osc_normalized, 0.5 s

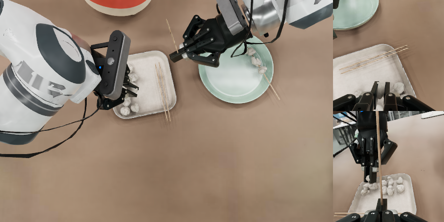R 272 -62 82, -34 85 -41, 94 27 -22, 3. L 198 38 58, -11 -56 -82, -99 16 2, 12. Camera 1 -1 858, 19 -5 -98, 0 -100 5

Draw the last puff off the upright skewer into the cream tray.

[-0.113, -0.086, -0.006, -0.666, 0.307, -0.460, 1.00, -0.003, 0.000, -0.063, 0.011, -0.001, -0.007, 0.33]
